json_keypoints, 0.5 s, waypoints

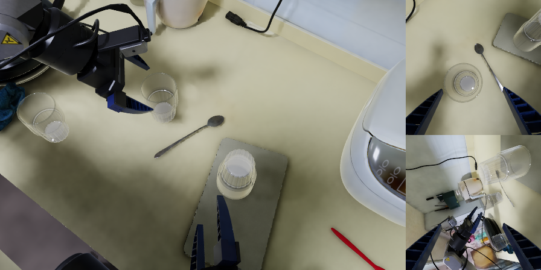R 251 -140 202, 79 59 -20, -32 12 -94, 101. L 409 127 147, 40 -44 -80, -73 -68 0, 102. Camera 155 -199 717, 37 26 -89, 57 -82 0
{"right": {"points": [156.2, -210.6, 225.4, 270.0, -147.3, 258.8, 231.1, -133.2, 144.9]}, "left": {"points": [360.7, 180.0, 243.0, 364.7, 85.7, 147.2, 453.9, 168.3, 146.7]}}

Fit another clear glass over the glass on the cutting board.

{"right": {"points": [156.3, -210.7, 225.1, 270.1, -147.3, 258.9, 231.1, -133.2, 144.4]}, "left": {"points": [364.1, 201.0, 242.6, 370.3, 109.2, 144.2, 456.1, 196.2, 144.5]}}
